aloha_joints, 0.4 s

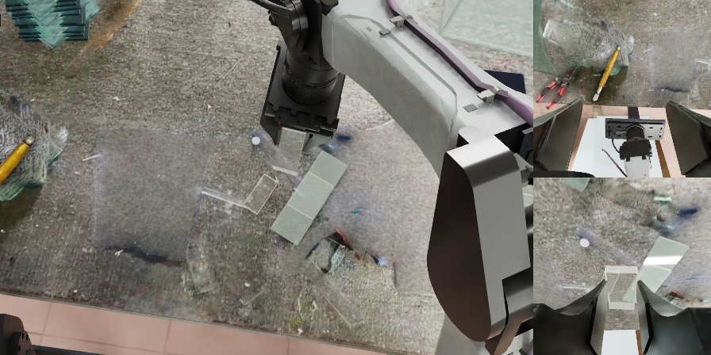R joints 30 113 88 -58 4 35, 318 -38 65, 14 -1 -99, -10 -99 -1, 29. L joints 12 86 110 -88 4 10, 272 278 296, 43 1 -90, 1 -100 -1, 87. Camera 1 2 699, 38 -2 -93, 13 -99 8
[0.203, 1.502, 1.911, -1.539, 0.076, 0.173, 1.00, 0.516, 1.970, 1.533, -1.014, 0.076, 0.616, 0.34]

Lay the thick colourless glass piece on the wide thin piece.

[0.203, 1.502, 1.911, -1.539, 0.076, 0.173, 1.00, 0.479, 1.765, 1.293, -0.990, 0.130, 0.866, 0.21]
